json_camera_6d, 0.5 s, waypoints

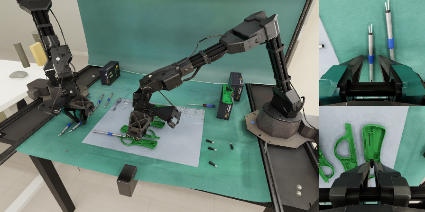R -73 107 655, -17 79 60, -25 55 -80, 5. L -323 61 763, 1 82 57, -93 -20 30, 27. Camera 493, -1 -82 -57
{"right": {"position": [-0.073, 0.107, 0.655], "rotation": [0.954, 0.283, -0.104, -0.250, 0.550, -0.797], "gripper": 0.005}, "left": {"position": [-0.323, 0.061, 0.763], "rotation": [-0.365, 0.535, -0.762, -0.931, -0.204, 0.302], "gripper": 0.027}}

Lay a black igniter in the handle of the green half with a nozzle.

{"right": {"position": [-0.070, 0.114, 0.660], "rotation": [0.955, 0.273, -0.114, -0.254, 0.556, -0.792], "gripper": 0.000}, "left": {"position": [-0.323, 0.061, 0.763], "rotation": [-0.365, 0.535, -0.762, -0.931, -0.205, 0.302], "gripper": 0.028}}
